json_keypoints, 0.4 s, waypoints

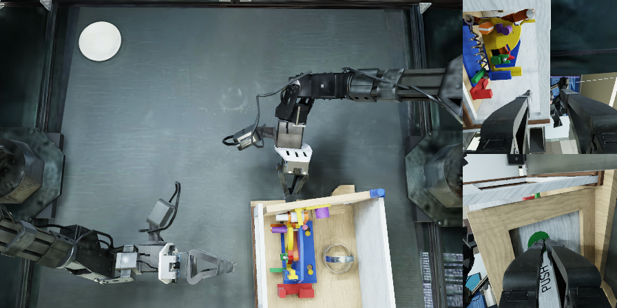R -57 -108 105, -88 8 -48, 47 -5 -88, 0. L -176 7 156, 4 -100 4, 1 4 100, 31. Camera -122 3 857, 20 0 -98, 1 -100 0
{"right": {"points": [47.9, -118.0, 162.3, -61.9, -107.9, 114.0, -52.5, -109.0, 96.4]}, "left": {"points": [-181.2, 126.8, 151.2, -175.8, 8.1, 181.9, -176.4, 6.0, 130.6]}}

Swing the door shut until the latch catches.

{"right": {"points": [34.6, -112.8, 165.7, -75.5, -107.7, 117.2, -66.0, -108.0, 99.7]}, "left": {"points": [-181.4, 126.8, 151.3, -175.8, 8.2, 182.2, -176.3, 6.0, 130.4]}}
